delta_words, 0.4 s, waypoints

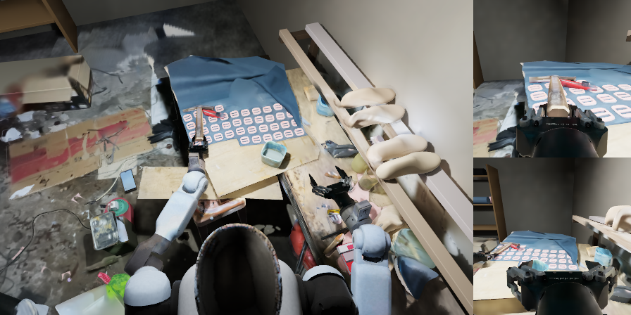R 310 935 462, -30 25 92, 95 -1 31, 103. L -179 1149 749, -3 28 96, 100 0 4, 40. Camera 1171, 0 88 48, 100 0 0

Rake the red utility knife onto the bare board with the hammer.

L right 27 down 2 near 59 cw 6 close 40
